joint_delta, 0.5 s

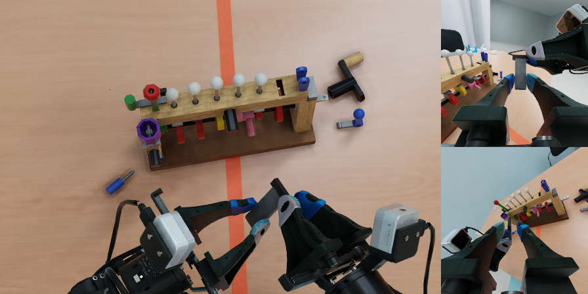R joints -38 27 -24 108 46 10 19, 197 -63 195, 87 46 -15, 26 -71 -65, 20. L joints 7 -31 47 79 -13 -21 -40, 192 -20 164, 47 -88 5, -87 -46 16, 19. Camera 40 25 918, 30 -2 -95, -6 -100 0

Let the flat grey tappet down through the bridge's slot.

R526484493493506489479500 L500500500500500500500481
